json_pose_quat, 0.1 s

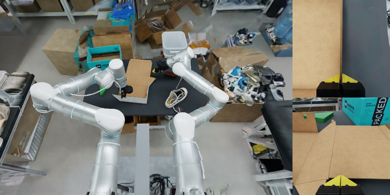R 922 -66 92, 10 74 -67, 99 -12 1, 0. L 631 207 89, -1 0 -100, -99 13 1, 2. Camera -117 -18 1266, 53 2 -85, 0 -100 -2
{"right": {"position": [0.922, -0.066, 0.092], "rotation": [0.268, -0.682, -0.606, -0.309], "gripper": 0.000}, "left": {"position": [0.631, 0.207, 0.089], "rotation": [0.002, 0.660, -0.751, -0.003], "gripper": 0.002}}

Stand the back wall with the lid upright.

{"right": {"position": [0.938, -0.069, 0.086], "rotation": [0.278, -0.680, -0.598, -0.320]}, "left": {"rotation": [0.003, 0.660, -0.752, -0.003], "gripper": 0.000}}
